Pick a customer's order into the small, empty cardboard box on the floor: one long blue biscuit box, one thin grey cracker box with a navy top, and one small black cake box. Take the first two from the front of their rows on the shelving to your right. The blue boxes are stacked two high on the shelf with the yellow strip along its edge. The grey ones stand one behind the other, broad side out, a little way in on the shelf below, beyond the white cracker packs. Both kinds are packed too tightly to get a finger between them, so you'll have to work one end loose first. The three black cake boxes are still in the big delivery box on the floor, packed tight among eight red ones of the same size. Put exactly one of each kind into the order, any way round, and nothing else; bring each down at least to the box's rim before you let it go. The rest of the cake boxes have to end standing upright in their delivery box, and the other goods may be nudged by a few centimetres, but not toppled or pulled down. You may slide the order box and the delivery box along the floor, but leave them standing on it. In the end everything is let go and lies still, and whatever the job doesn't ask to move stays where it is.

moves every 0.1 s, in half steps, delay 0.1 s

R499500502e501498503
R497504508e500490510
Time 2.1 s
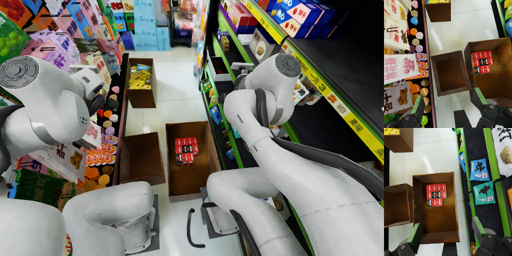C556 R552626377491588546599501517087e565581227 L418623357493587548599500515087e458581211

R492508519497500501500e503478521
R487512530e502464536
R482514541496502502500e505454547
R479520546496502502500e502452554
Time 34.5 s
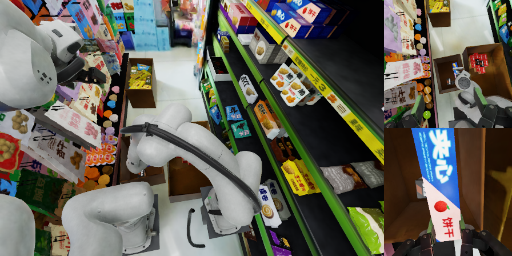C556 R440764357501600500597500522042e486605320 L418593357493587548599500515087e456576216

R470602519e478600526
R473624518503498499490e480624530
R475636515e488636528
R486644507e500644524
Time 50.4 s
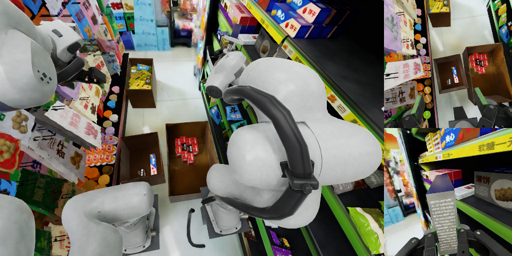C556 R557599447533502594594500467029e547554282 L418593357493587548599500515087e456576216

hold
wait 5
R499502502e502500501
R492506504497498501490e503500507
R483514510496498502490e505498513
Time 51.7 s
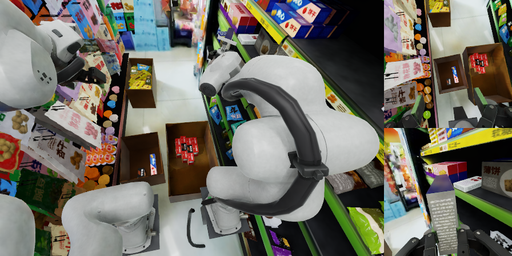C556 R550605449533508594594502467029e549554286 L418593357493587548599500515087e456576216

R439548526482502509490e505502547
R427556525479500510490e503502553
R420564525477500509490e500506558
R412572523476498508490e493508560
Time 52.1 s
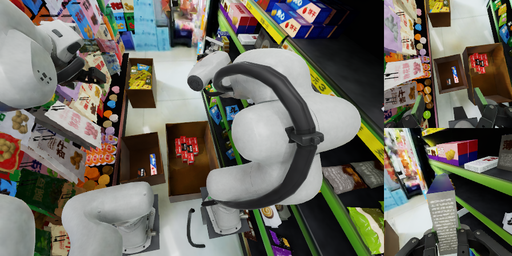C556 R536616454532524592594503467029e550554296 L418593357493587548599500515087e456576216

R402580516471498507490e486512563
R394586510468496508490e481516564
R387592503467494506490e475518562
R381598494467494506490e466524564
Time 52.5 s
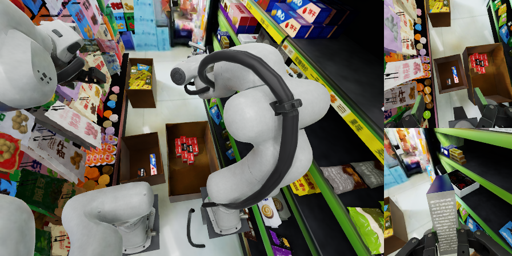C556 R515635456527545585595501469029e547557309 L418593357493587548599500515087e456576216

R376604483465492505490e458528561
R371606473463490504490e453532558
R369610465462488503490e449536555
R369612455462488503490e442540550
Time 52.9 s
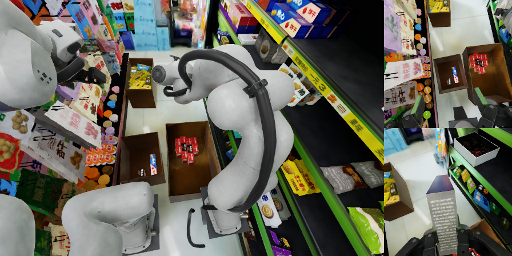C556 R488658451520567572597497476029e538563321 L418593357493587548599500515087e456576216

R368610445462488503490e438542542
R374610434463486501490e435546536
R376608426463484501490e435548528
R381606419464484502490e432550522
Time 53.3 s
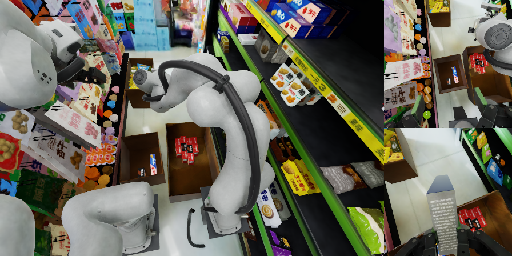C556 R460683437512585552599493488029e525572330 L418593357493587548599500515087e456576216

R387602414466484504490e432550514
R396598410469484503490e434552508
R403594408470484501490e437552503
R410586408472486503490e439552497
